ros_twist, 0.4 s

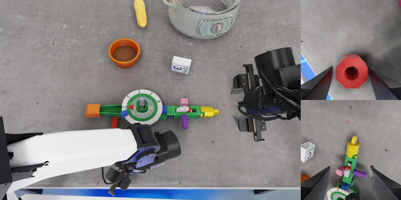R 285 -209 159, 37 15 -92, -91 -12 -39, 52. L 159 58 29, 12 22 -97, 87 -49 -1, 50. Camera 4 -1 706, 46 0 -89, 3 -100 2

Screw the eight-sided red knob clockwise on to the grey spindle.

right_twist: {linear: {x: 0.000, y: 0.000, z: 0.001}, angular: {x: 0.00, y: 0.00, z: 0.00}}
right_gripper: {position: 0.053}
left_twist: {linear: {x: 0.003, y: 0.003, z: -0.014}, angular: {x: 0.01, y: 0.00, z: -0.01}}
left_gripper: {position: 0.009}
